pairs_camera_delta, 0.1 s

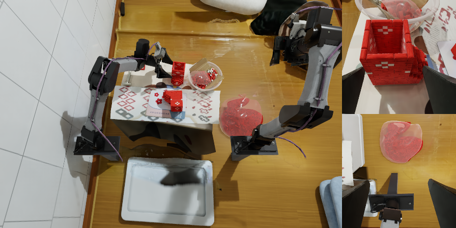R 465 -215 822, 1 -9 100, 100 1 -1, 87. L 4 -249 1106, 97 22 5, -18 90 -40, 86. Camera 991, -2 -38 -92

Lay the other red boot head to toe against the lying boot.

R: position x=+0 y=+0 z=+0 | L: position x=+9 y=-6 z=+1 rotation rx=+1.6 ry=-0.4 rz=-1.5 grip=+1
